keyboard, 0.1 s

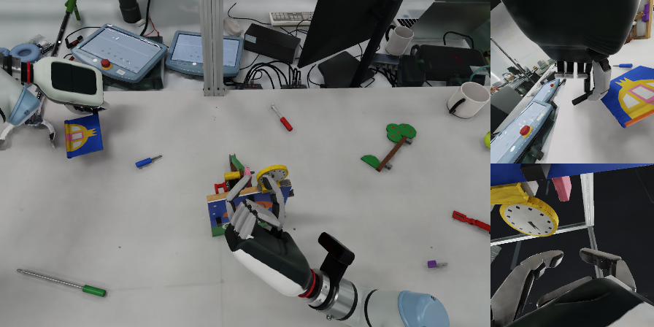R 41 495 275, 1 -59 81, -97 -19 -13, 24, tips 25 108 204, 29 145 204, 11 102 144, -14 105 142, -31 108 141. L -415 743 630, -6 96 27, 95 -3 30, 13, tips -28 104 208, -30 132 208, -15 98 148, 10 103 143, 26 109 141. Camera 804, 4 85 52, 100 -4 0

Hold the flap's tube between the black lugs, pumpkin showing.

R> a11 r14 w2 e3 j3 x3 L> d27 r13 w5 i2 e2 l2 x13
